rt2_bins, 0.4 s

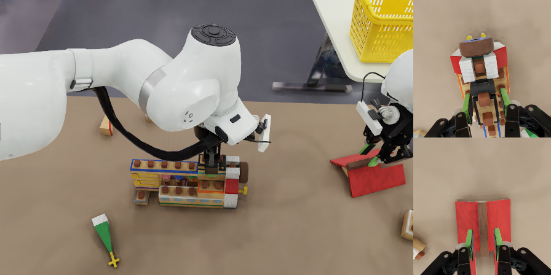R 522 -419 83, -9 25 -96, 95 30 -1, 34. L 453 -24 132, 0 0 -100, -100 1 0, 44. Camera 12 -32 778, 62 3 -78, 4 -100 0

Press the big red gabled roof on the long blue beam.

0 126 132 114 128 128 128 156 128 128 146 128 128 128 129
